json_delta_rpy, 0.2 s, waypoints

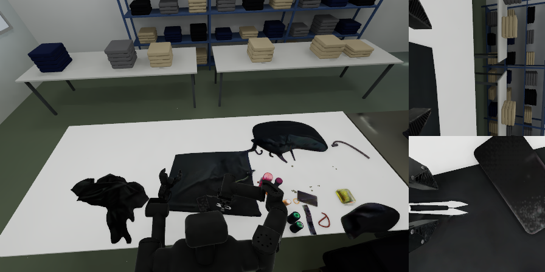R 364 -150 35, 0 0 -100, 94 -34 0, 47. L 587 204 239, 95 -18 -24, -18 -98 3, 108. Camera -72 -8 1350, 65 -2 -76, -6 -100 -2

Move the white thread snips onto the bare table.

{"right": {"position": {"x": 0.6, "y": -2.2, "z": -4.5}, "rotation": {"roll": 0.0, "pitch": -0.1, "yaw": -0.2}}}
